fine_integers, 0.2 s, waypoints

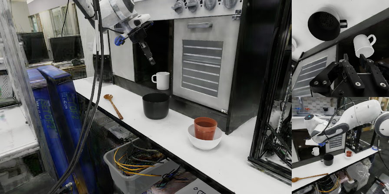R 721 261 237, 35 -29 -89, 64 77 1, 35. Camera 64 -333 395, 67 65 -36, 69 -72 -3
72110,26074,23733,9222,25246,-2123,3456

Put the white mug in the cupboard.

71841,25993,24112,9200,25093,-2046,3434
